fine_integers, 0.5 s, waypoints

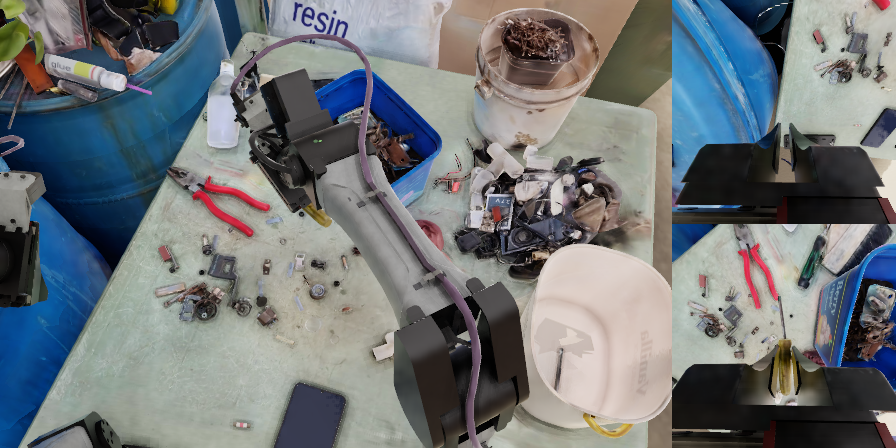R 389 17 162, 45 37 -81, 72 -69 9, 19. L 190 327 181, 42 0 -91, 0 -100 0, 13. Camera -25 -88 815, 49 5 -87, 11 -99 0
38933,1711,16216,-26034,-11519,-8875,1941,18975,32721,18071,30678,67,6679,1304

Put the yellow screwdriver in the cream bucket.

28067,-14878,21232,-28830,-6556,-9391,0,18977,32727,18062,30678,67,6679,1292
